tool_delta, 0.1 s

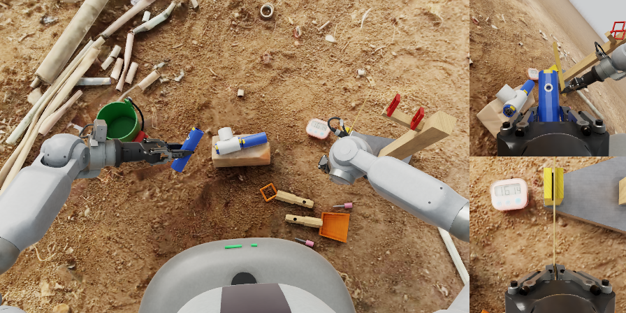R 280 1169 264, 6 99 12, 89 0 -46, 2. L -123 1013 287, 90 41 15, 41 -68 -60, 32. Camera 1255, 0 97 26, 100 0 0

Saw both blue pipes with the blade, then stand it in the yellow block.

R500500510500500500498 L510506500492507484468
